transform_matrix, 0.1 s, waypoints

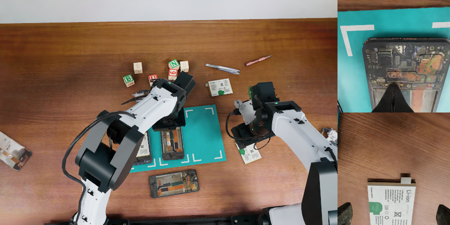R 269 -230 51, 5 1 -100, 33 -94 1, 80. L 317 28 24, -4 1 -100, 8 -100 -2, 0. Camera 37 46 907, 35 -3 -94, -3 -100 1
right matrix: 0.942 0.332 0.050 0.269 0.332 -0.943 0.006 -0.230 0.049 0.011 -0.999 0.051; gripper: 0.080
left matrix: 0.996 0.076 -0.036 0.317 0.077 -0.997 0.012 0.028 -0.035 -0.015 -0.999 0.024; gripper: 0.000

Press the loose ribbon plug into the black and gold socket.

right matrix: 0.946 0.324 0.000 0.254 0.324 -0.946 0.006 -0.232 0.002 -0.005 -1.000 0.016
left matrix: 0.997 0.076 0.005 0.326 0.076 -0.997 -0.020 0.022 0.004 0.021 -1.000 0.047
